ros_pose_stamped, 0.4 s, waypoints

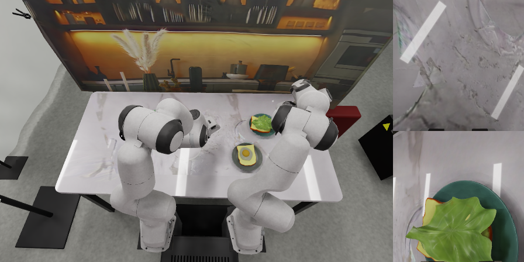R 577 -474 123, 11 60 -80, 4 -80 -60, 22. L 430 -24 99, 11 -23 -97, 48 -84 25, 18. Camera -199 -8 1183, 53 3 -85, 2 -100 -2
right_pose: {position: {x: 0.5775, y: -0.4737, z: 0.1232}, orientation: {x: -0.947, y: -0.003, z: -0.059, w: 0.315}}
right_gripper: {position: 0.0216}
left_pose: {position: {x: 0.4303, y: -0.0238, z: 0.0988}, orientation: {x: 0.958, y: 0.256, z: 0.025, w: 0.126}}
left_gripper: {position: 0.0180}

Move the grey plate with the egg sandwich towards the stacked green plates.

right_pose: {position: {x: 0.5772, y: -0.4735, z: 0.1235}, orientation: {x: -0.947, y: -0.003, z: -0.058, w: 0.315}}
right_gripper: {position: 0.0222}
left_pose: {position: {x: 0.3789, y: -0.1015, z: 0.0987}, orientation: {x: 0.975, y: 0.009, z: 0.001, w: 0.222}}
left_gripper: {position: 0.0176}
